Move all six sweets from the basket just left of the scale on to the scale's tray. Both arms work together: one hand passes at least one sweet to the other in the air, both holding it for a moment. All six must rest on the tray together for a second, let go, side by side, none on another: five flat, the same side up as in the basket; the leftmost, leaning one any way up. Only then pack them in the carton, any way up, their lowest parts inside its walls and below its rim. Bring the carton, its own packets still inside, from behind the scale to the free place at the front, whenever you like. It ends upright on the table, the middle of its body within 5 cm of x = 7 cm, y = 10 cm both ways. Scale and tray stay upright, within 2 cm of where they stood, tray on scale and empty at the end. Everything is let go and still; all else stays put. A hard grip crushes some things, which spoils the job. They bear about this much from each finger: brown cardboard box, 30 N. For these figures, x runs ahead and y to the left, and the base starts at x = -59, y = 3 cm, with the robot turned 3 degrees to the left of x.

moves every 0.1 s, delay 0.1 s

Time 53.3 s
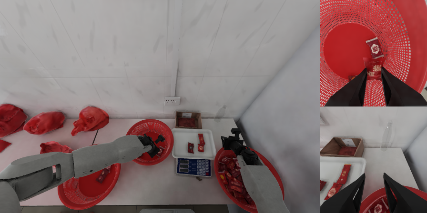C549 R606687347500557582600500500045e597650194 L491709334521596519565501424032e396614269 E500549

L520473512508491491500
L522482505506492491500e501503499
L527491501502492495500e511506506
L530489509501491499500
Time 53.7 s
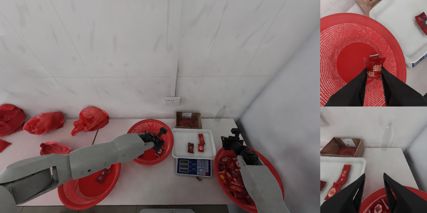C549 R606687347500557582600500500045e597650194 L498698340528590533574501433032e396614267 E500549

L539487517502492499500
L541494513501493498500
L537500510500492499500e533513516
L535504508499492500500e533511515
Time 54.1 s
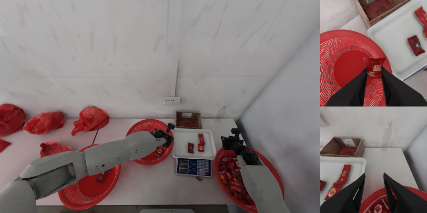C549 R606687347500557582600500500045e597650194 L512695345524589538583501444032e408620272 E500549

L535500512499493500500
L536494518501492499500
L536498515499491499500
L536503510495492501500
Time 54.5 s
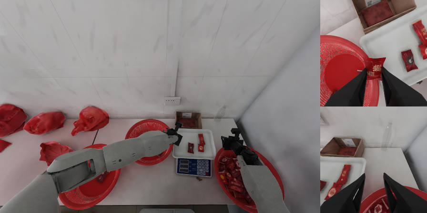C549 R606687347500557582600500500045e597650194 L525696350519590540589501454033e422625277 E500549

L536507508490492503500e548504518
L538507509488492503500e552498523
L537504515488492504500
L535500520489492504500
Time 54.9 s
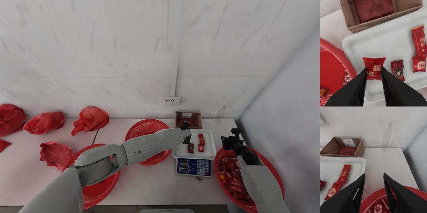C549 R606687347500557582600500500045e597650194 L538701351511596527594499466033e440627283 E500549

L533503515489493503500e548467539
L528502515491494504500e543465537
L523497519493494503500e541472527
L512493519498496502500
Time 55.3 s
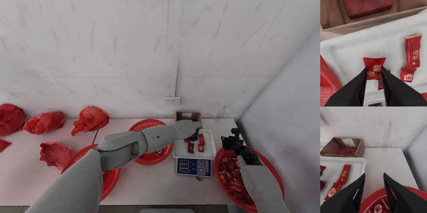C549 R606687347500557582600500500045e597650194 L549705353503599511597500474033e458619293 E500549

L509497511499498501500
L505507504
L502513502497498501500
L503509501
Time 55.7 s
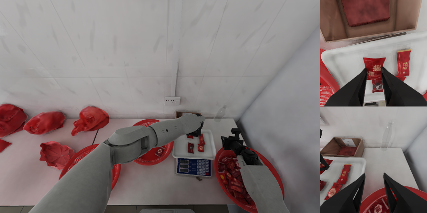C549 R606687347500557582600500500045e597650194 L553704358501599510598501478033e467615296 E500549

L502506502
L503505500
L501507500
L498509501
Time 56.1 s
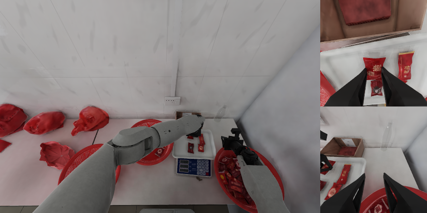C549 R606687347500557582600500500045e597650194 L554707358501600509598500479033e470616295 E500549

L498507501
L498503501500500500524
L499501500500500500524
L499500501500500500515
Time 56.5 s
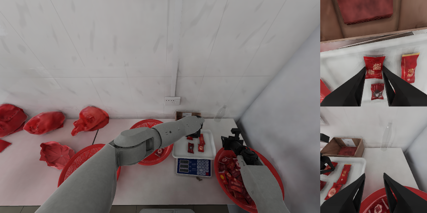C549 R606687347500557582600500500045e597650194 L554709358501600509598501479047e471616295 E500549

hold
hold
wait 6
L500491500
L500482500
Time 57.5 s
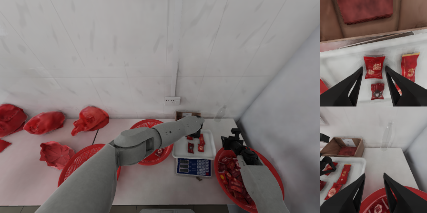C549 R606687347500557582600500500045e597650194 L554708358501600509598501479055e470616295 E500549

L491478498504501498500
L480479498508502498500
L466487497511502497500
L458492499513502497500
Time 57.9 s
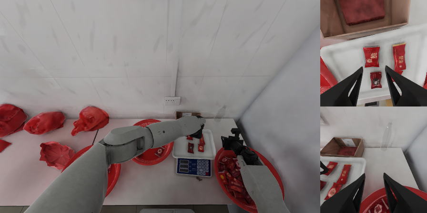C549 R606687347500557582600500500045e597650194 L553700355505599515597499475055e459615296 E500549

L457493497514503497500
L459495492513504497500
L462496490513504496500
L463495492513503496500
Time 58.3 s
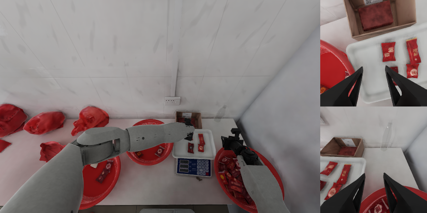C549 R606687347500557582600500500045e597650194 L538696354511593534595500469055e438614294 E500549

L462498490508503498500e455506478
L461500489502503499500e460507477
L462504487499503499500
L462506486499503501500
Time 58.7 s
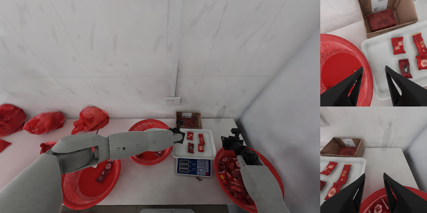C549 R606687347500557582600500500045e597650194 L525695350516589543594500465055e421614287 E500549

L462502491500503501500
L464500492500504500500e468500478
L463505493500504500500e470503475
L463513490500503500500
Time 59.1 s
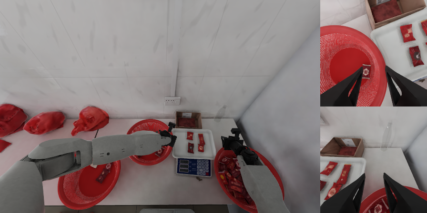C549 R606687347500557582600500500045e597650194 L514694347518589542591500459055e409612283 E500549

L467527483493504504500
L473529487489504506500
L482528496489504506500e506508499
L489526499491504505500e511510501
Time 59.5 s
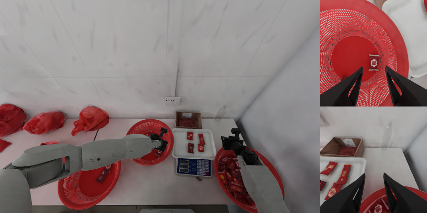C549 R606687347500557582600500500045e597650194 L499704341516594531588501453055e402612277 E500549

L496518500494502503500
L498520493493502503500
L499519495494501503500
L498518498495501503500
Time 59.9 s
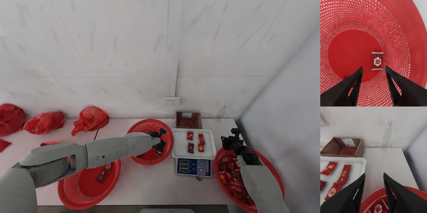C549 R606687347500557582600500500045e597650194 L496711341512597522586501450055e405613278 E500549

L499515497496501502500
L500512498496501501500
L501510500497500501500
L502509500498500501500
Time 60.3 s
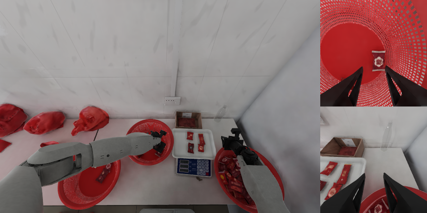C549 R606687347500557582600500500045e597650194 L495716341509598516586501449055e409615279 E500549

L502508499498500501500
L502509498497500502500
L502509498497500502500
L502506498
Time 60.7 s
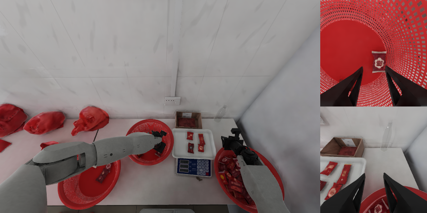C549 R606687347500557582600500500045e597650194 L495719341507599513586501449055e411616280 E500549

L502503498
L500502499
L500502499
L500502499
L500502499
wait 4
L503508499500499499500
L505513498
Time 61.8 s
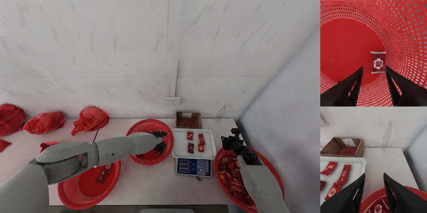C549 R606687347500557582600500500045e597650194 L496720340506599512586501449055e412616280 E500549

L505512497
L504510498
L503509501
L500509503
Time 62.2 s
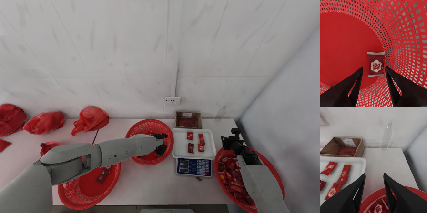C549 R606687347500557582600500500045e597650194 L497725339507599511586500449055e414618280 E500549

L500507501
L501506500
L501507501
L502507501
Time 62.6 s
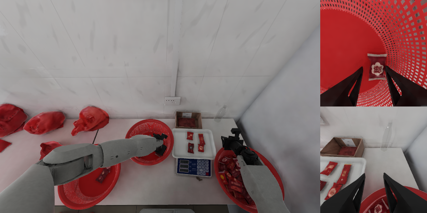C549 R606687347500557582600500500045e597650194 L497727339507599511586500449055e416619280 E500549

L501505501
L502503501
L501503500501499500470
L501503500501499500470
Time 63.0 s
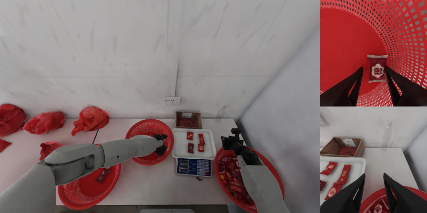C549 R606687347500557582600500500045e597650194 L497728339507599512586500449049e416619280 E500549

L501502499500500500483
L500501500500500500494
L501501500500500499495
L501501500500500499495
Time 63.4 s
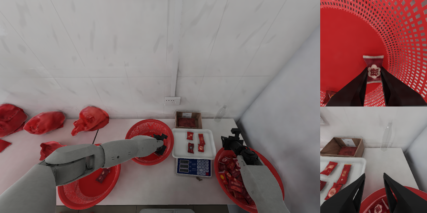C549 R606687347500557582600500500045e597650194 L497729339506599512586501450030e417620280 E500549

L500501499500500500495
L499501500500500500505
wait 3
L499492501
L498482501
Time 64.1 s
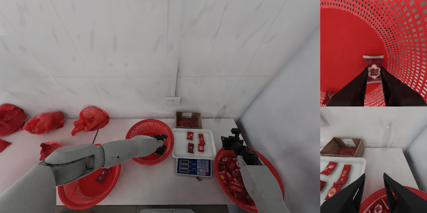C549 R606687347500557582600500500045e597650194 L497729339507599512586500449030e416619280 E500549

L497470503503499498500
L494464507507497497500
L493461509510496496500
L493463507511496496500
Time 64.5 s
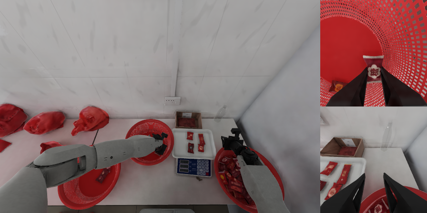C549 R606687347500557582600500500045e597650194 L498720338510598515587499450030e411617278 E500549

L495464504511496495500
L496464504512496495500
L502466507512495495500
L509470507511494495500e492505488
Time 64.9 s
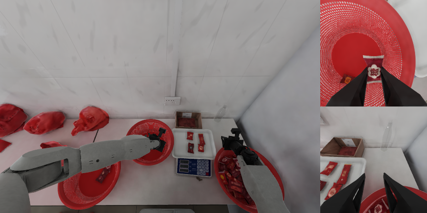C549 R606687347500557582600500500045e597650194 L497703341516593534590500457030e401613274 E500549

L520480509506495497500e509512497
L530489509501496499500
L537497510499496499500
L540496515501496499500
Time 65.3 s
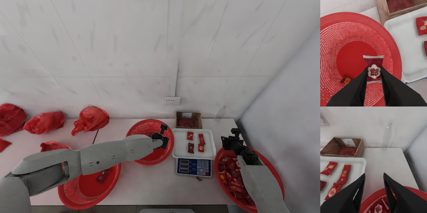C549 R606687347500557582600500500045e597650194 L504696345515590542593501464030e404616273 E500549

L538497516501497500500
L537499515500497500500
L536499516500496499500
L536498516501496499500
